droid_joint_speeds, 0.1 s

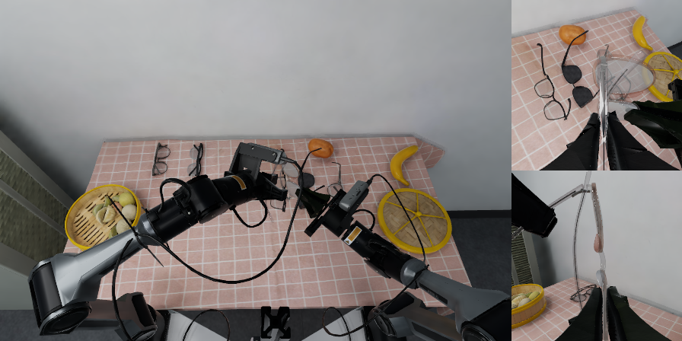R joints 25 65 -13 -27 -58 22, 246 -90 280, 67 73 11, 74 -67 -8, 4. L joints -57 77 -78 14 45 -38, 246 -14 342, 55 -55 -62, -52 -82 26, 5. Camera -121 19 923, 56 0 -83, -1 -100 -1

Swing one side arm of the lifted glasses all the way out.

[0.07, -0.04, -0.02, 0.10, 0.08, -0.74, 1.00, 0.45, -0.05, -0.17, -1.08, 0.40, 1.15, 0.98]
